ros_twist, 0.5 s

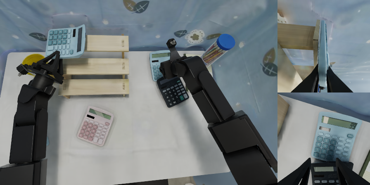R 554 -217 100, 41 19 -89, 30 -95 -6, 47. L 584 198 189, 91 -41 4, 1 10 99, 12. Camera 296 -26 663, 26 -10 -96, -9 -99 8

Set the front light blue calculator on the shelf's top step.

right_twist: {linear: {x: 0.017, y: -0.018, z: -0.017}, angular: {x: -0.08, y: 0.02, z: 0.05}}
right_gripper: {position: 0.052}
left_twist: {linear: {x: 0.002, y: 0.001, z: -0.003}, angular: {x: 0.00, y: 0.00, z: 0.00}}
left_gripper: {position: 0.000}
